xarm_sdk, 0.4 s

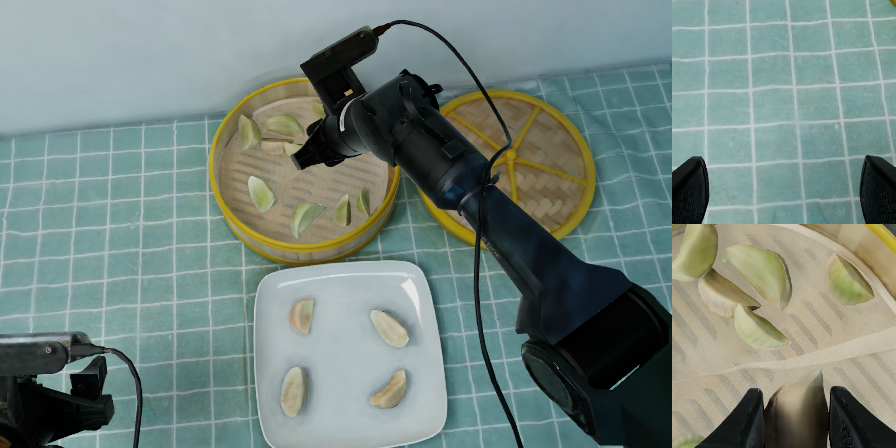R 517 -40 126, 44 20 -88, 43 -90 1, 26. L 264 268 173, 60 -7 -79, -11 -99 0, 64. Camera 149 8 773, 36 -5 -93, -14 -99 0
right.set_servo_cartesian([517.3, -39.7, 125.9, 179.5, -28.8, 25.7])
right.set_gripper_position(226)
left.set_servo_cartesian([263.8, 267.6, 172.8, -180.0, -37.5, -6.4])
left.set_gripper_position(545)

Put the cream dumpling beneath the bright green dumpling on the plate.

right.set_servo_cartesian([459.3, -30.2, 131.0, 179.5, -28.4, 29.6])
right.set_gripper_position(204)
left.set_servo_cartesian([263.8, 267.7, 172.7, -180.0, -37.5, -6.4])
